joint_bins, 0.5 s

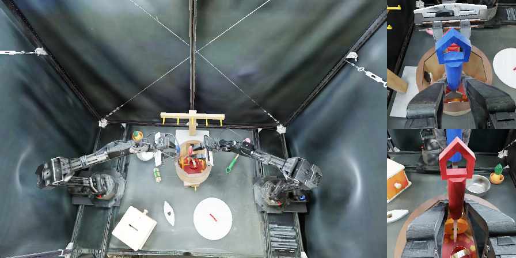R joints -33 -4 29 96 37 -110, 141 -3 266, -10 95 -30, 99 11 0, 17. L joints 25 -20 24 -26 31 35, 135 60 319, 12 -84 -53, -99 -11 -5, 17. Camera -204 -17 1252, 44 0 -90, 3 -100 1

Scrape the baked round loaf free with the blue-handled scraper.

125 123 134 129 131 126 0 128 130 134 122 123 132 0
